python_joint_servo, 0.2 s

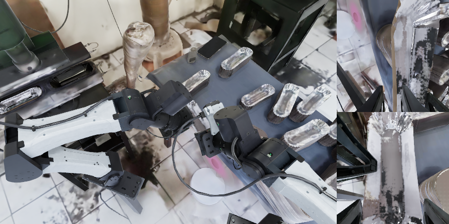R joints 58 64 56 -39 8 7, 191 0 212, 48 51 -72, 73 -68 0, 63. L joints -48 58 56 -48 -4 -94, 198 59 209, 47 -43 -77, 58 -52 63, 19. Camera -120 1 790, 49 19 -85, 36 -93 0
right.servo_j([1.011, 1.118, 0.982, -0.673, 0.132, 0.128])
right.gripper.move(0.063)
left.servo_j([-0.830, 1.015, 0.972, -0.840, -0.062, -1.645])
left.gripper.move(0.019)

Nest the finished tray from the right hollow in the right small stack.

right.servo_j([1.018, 1.116, 0.983, -0.673, 0.133, 0.132])
right.gripper.move(0.050)
left.servo_j([-0.835, 0.993, 1.003, -0.893, -0.066, -1.649])
left.gripper.move(0.020)
